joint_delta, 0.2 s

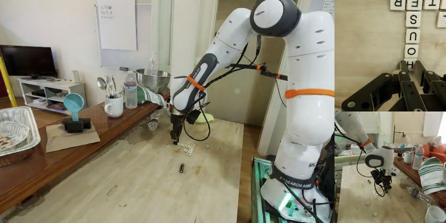R joints -17 15 0 -138 0 153 -17, 476 -137 14, 0 1 -100, 0 100 1, 17. Camera 224 637 525, 34 -86 -39, -92 -39 4

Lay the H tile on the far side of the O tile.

R500500500500500500501487
